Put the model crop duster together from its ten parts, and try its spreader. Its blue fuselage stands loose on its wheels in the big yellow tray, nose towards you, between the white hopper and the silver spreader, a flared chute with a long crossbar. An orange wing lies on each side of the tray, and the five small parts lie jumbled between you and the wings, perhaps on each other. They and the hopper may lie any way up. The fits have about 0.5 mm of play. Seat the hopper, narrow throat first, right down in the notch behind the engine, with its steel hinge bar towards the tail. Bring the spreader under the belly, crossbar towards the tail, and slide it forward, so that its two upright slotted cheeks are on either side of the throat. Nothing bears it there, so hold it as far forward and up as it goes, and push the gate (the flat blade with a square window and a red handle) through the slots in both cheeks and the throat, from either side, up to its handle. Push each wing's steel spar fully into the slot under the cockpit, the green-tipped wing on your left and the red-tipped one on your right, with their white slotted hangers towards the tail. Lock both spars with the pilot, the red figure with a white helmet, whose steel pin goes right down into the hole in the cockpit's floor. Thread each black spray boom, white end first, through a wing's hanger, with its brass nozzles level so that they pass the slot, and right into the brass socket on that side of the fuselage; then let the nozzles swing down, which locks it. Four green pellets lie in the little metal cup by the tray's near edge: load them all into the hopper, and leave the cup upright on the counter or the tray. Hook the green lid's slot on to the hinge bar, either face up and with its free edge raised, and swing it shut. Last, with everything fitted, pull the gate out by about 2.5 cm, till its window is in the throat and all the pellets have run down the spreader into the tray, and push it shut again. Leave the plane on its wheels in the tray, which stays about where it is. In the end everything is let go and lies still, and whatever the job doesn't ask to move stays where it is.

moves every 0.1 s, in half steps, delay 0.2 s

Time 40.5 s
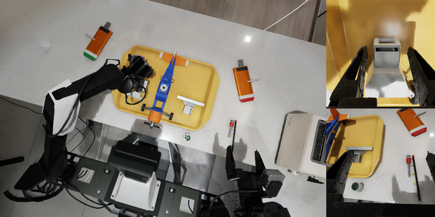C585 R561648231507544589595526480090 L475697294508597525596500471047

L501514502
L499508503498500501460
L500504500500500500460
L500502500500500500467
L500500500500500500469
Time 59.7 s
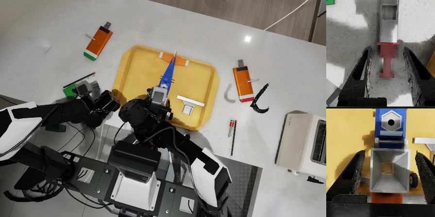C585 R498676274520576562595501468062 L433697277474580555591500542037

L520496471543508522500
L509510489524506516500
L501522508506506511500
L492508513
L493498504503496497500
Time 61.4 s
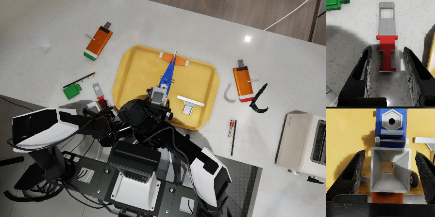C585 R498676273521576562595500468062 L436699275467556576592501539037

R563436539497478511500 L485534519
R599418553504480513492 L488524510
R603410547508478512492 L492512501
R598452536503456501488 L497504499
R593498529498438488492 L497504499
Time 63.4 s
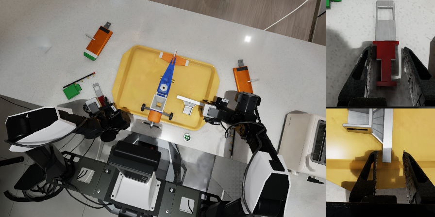C585 R542695270444573539529473592030 L433704278467556576592500539023

L504502499497502499479
L504502499497502499479
L502502499499500498479
hold
hold
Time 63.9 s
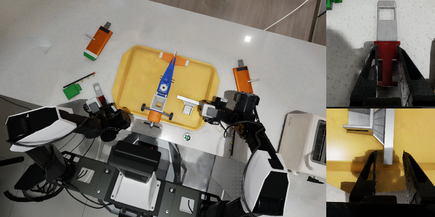C585 R542695270444573539529473592030 L434704278467556576592500539022

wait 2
R495510504
R492518507
R491524505497502499500
R494520502
R494514500
R494514502
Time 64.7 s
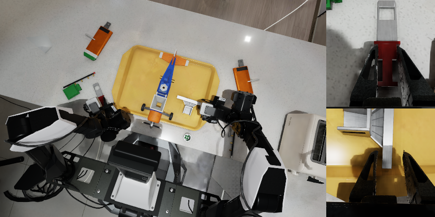C585 R540698272445574540530473591030 L434704278467556576592500539022

R492516502
R492516502
R492514502
R496510499498500501471
R499506498500498500471
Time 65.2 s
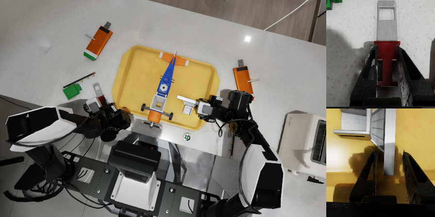C585 R539701273445574540530473591030 L434704278467556576592500539022

R499502498500500500485
R501502497500500500488
R501502497500500500488
R499502498498500501488
hold
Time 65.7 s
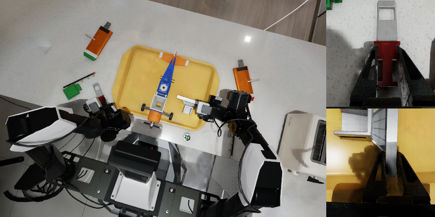C585 R539701273445573540530473591013 L434704278467556576592500539022

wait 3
L504456499499502498490
L507408502499502496490
L531382519488512487490
L557382534476522476490
L551382536476526472490
L541382535481530473490
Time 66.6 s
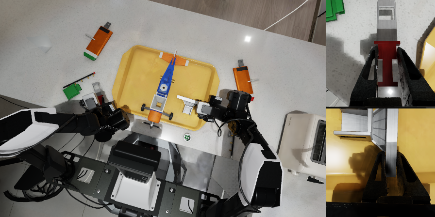C585 R539701273445574540530473591013 L439690279478570568596502529022

L527428525476538484490
L521474519474546498490
L517504514476554503490
L517510515480558502490
L519500519491558497490
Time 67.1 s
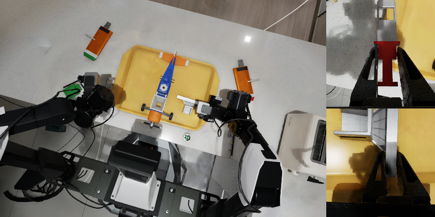C585 R539701273445574540530473591013 L449680280511589545599496484022

L520492523496560493490
L518482524502560487490
L517476528507560483490
R501488502 L515468529517558480490
R499476503 L512462532522556478490
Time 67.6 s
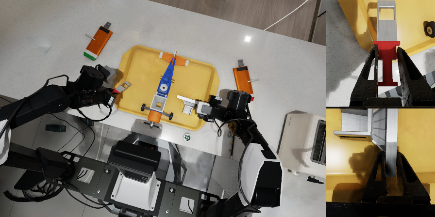C585 R539701273445574540530473591013 L457680281541589520569484430022

R470480524487500504490 L508456531530556476490
R440484550475500508490 L506452534536554474490
R419488568476498512490 L508474525531550473490
R416498565474498510490 L510498518528550474490
R422502550483498507490 L511554501515546483490
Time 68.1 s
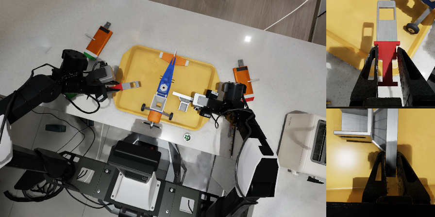C585 R528698280441577526533493594013 L463671285573569503510494401022

R429504541495498504490 L515592489505542488490
R435500527 L516612472498540486490
R435492527 L516610465496540480490
R457486510 L523570472499522490490
R477484493 L534532483498506501490
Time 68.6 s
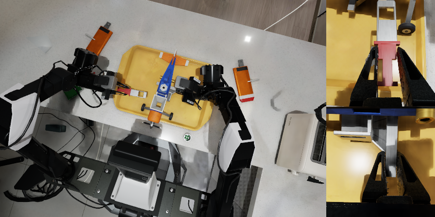C585 R514699287440577520533501595013 L468689279581553476472500404022

R496484493 L527498492
R501478502507500502490 L511494501507500502490
R500478506507500502490 L501496508507498502490
R500480506505500503490 L498496507507498502490
R500482506 L498498507505498503490
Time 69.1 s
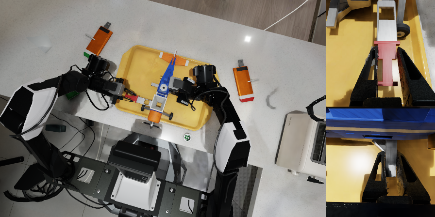C585 R511699286440577520532501595013 L472694276581552472469497405022

R499484504 L498496507505498503490
R499486504 L499496504
R501490502 L499496503
R501496502
R500498500
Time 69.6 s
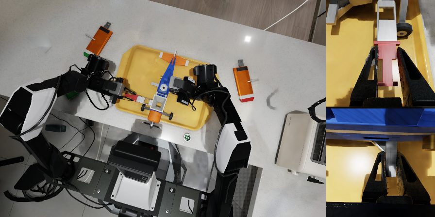C585 R511698286439577520532500595013 L472693277581553474469499405022

hold
hold
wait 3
R502500499499502496490
R501500497498504494490
R499502490
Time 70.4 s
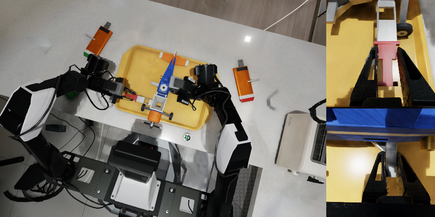C585 R512698286440577521532499595013 L472693277581553474470499405022

R495500485
R496500489
R497498490
R496498489
R496498489
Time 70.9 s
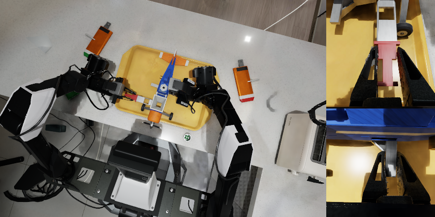C585 R511697284440577521533499594013 L472693277581553474470499405022

R496498493
hold
hold
hold
R500502500
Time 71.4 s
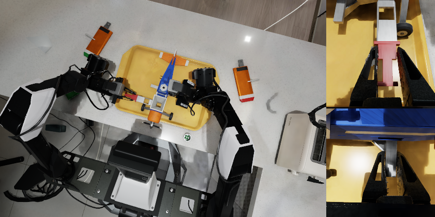C585 R511697283441578521533499594013 L472693277581553474470499405022

R500504500
R496504487
R491502478
R491498478
R495494483
R495494485
R495496483
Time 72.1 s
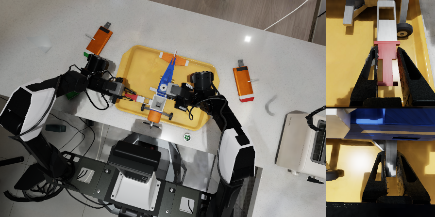C585 R509698280441578521533499594013 L472693277581553474470499405022

R495496485
R497498490
R501492496
R501486497
R501488497
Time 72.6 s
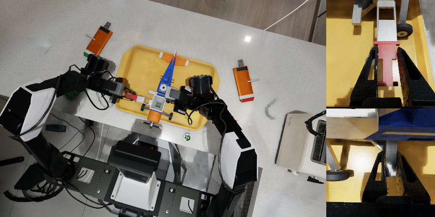C585 R508698277441578521533499594013 L472693277581553474470499405022

R501494497
hold
hold
hold
hold
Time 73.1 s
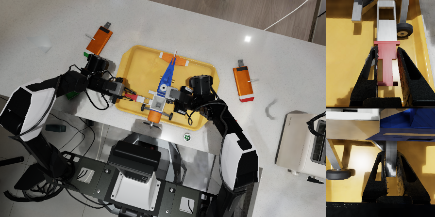C585 R509697276441578521533499594013 L472693277581553474470499405022

hold
L502498499
L502494499
L508494498
L511496496
L513498496
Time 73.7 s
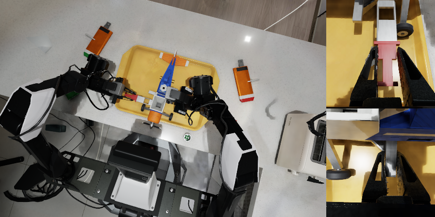C585 R509697276441578521533500594013 L472693277580553474470498405022

L513500496
L511500496
L510502497
L508502498
L507502496
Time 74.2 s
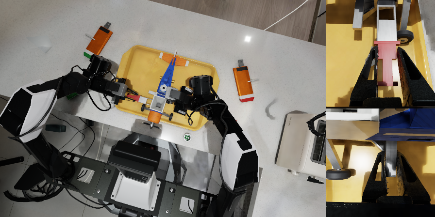C585 R509697276441578521533500594013 L475692276581553474470499405022

L511502494
L513502494
L511500494
R496500501 L515498493
R496500501 L518498492
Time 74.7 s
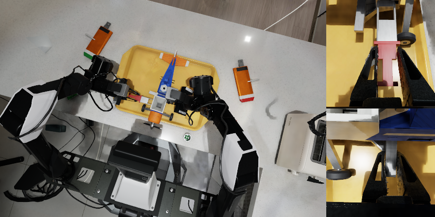C585 R509697276442579521533500594013 L476692276580554475471500404022

R496500501 L518498492
R492500501 L514498491
R492500501 L512500490
R492500501 L512500490
R492500501 L512500490
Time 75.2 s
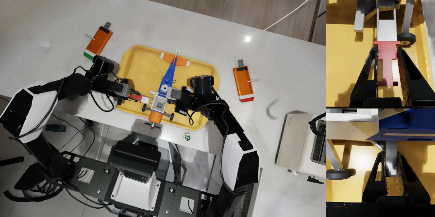C585 R510697276442579521534500594013 L477693276580555476472499404022

R492500501 L512500490
R492500501 L512500490
R492500501 L512500490
R492500501 L512500490
R492500501 L512500490
R492500501 L512500490
R492500501 L512498490
R492500501 L512498490
R492500501 L512500490
R492500501 L500498494
R492500501 L489496497
R492500501 L482496502501504496490
L479498507
R506500500 L477500507
R509500501 L478500509
R509500501 L484500509
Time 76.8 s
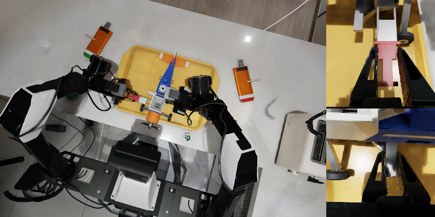C585 R508697276440578521532500595013 L473693276580553474469500405022

R509500501 L488498508
R506500500 L499500503
R504500501 L508500498
R504500501 L513500496
L509500495
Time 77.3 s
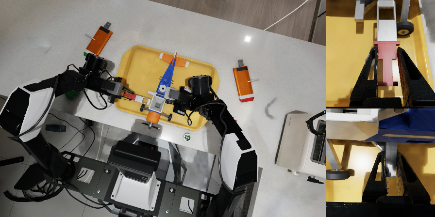C585 R508697276441578520533500595013 L471692278581553474470500405022

L505500496
hold
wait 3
L499502498499504503490
L501506496497508503490
L506502498
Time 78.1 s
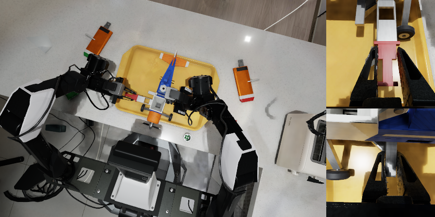C585 R508697276441578520533500595013 L472692277580554473468500405022

L510504497
L508502498
hold
hold
hold
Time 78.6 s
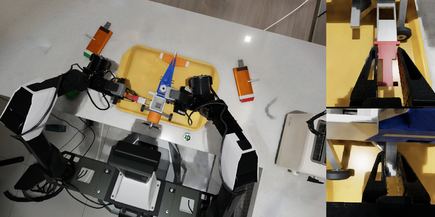C585 R508697276441578520533500595013 L473693276579554471466499406022

L501500502
L501498504
L504498501
L506500500
L504500499
hold
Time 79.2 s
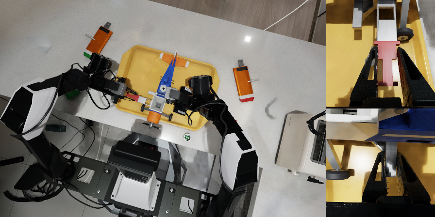C585 R508697276441578521533500595013 L474693276579554471466499406022

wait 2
L503500501
L504498501
L506498498
L506500498
L506500498
L505500496
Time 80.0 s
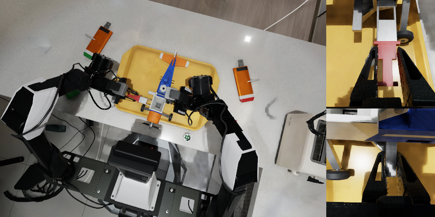C585 R508697276441578521533500595013 L475692276579554471466499406022

L509500495
L513500494
L511500494
L511498494
L513498494
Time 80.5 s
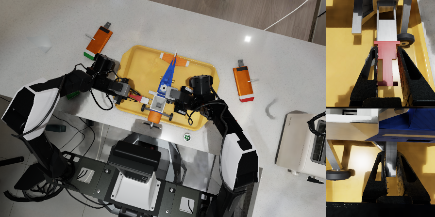C585 R509697276441578521533500594013 L477692276579554471466499406022

L511498494
L507498496
R497500497 L505500496
R497500497 L503500497
R497500497
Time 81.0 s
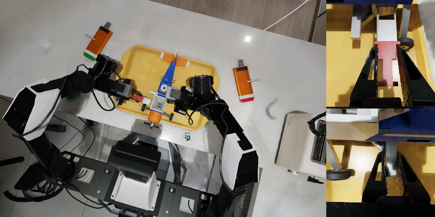C585 R509697276441578521533500594013 L479692275579555471467499406022

hold
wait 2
L509500495
L519498494
L525498492
L527498492
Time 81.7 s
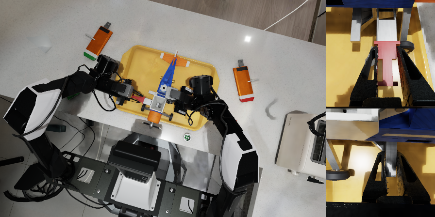C585 R509696276441578521533500594013 L480692274579554471467498406022

L530498490
L532498490
L527498493
L514498498
L513500500
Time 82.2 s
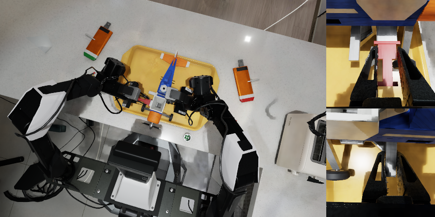C585 R509696276441578521533500594013 L486692272579554470466498406022

L515500500
L516500499
L516498497
L516498497
L512498498
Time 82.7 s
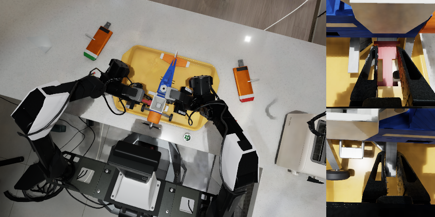C585 R509696276441578521533500594013 L490692271579554470466498406022

L507498502
L505498503
L505498503
L503498501
L503498501
L503498501
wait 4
R498500501500500500514 L503498501502498499514
R498500501500500500510 L503498501502498499508
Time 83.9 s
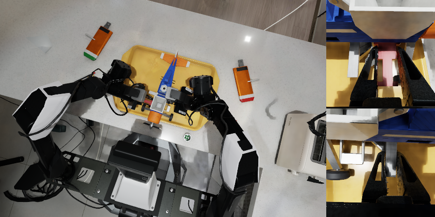C585 R509696276441578521533500594014 L491692271579554471467499406022

R497502499498500501507 L499500498500500500506
R507512496 L493506498
R510512497 L494506500
R507510496 L496504499
R521488493 L475488508
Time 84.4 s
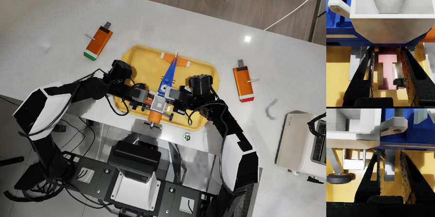C585 R508695277440577522533499595023 L492692271579554471466500406030

R537466490 L455470516
R530468497 L465474515
R514478504 L489484512
R503492501 L499498503
hold
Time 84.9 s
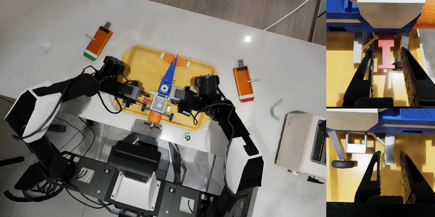C585 R512691275441578521534500594023 L486688273579554472467499406030

hold
R533474511505512503509 L477478534500482500508
R566450523508526506509 L453454570500462500508
R593442534513538506510 L434444595506452498509
R599446536515540508506 L430452596508450498505
R603466532513540508500 L426478597504448501505
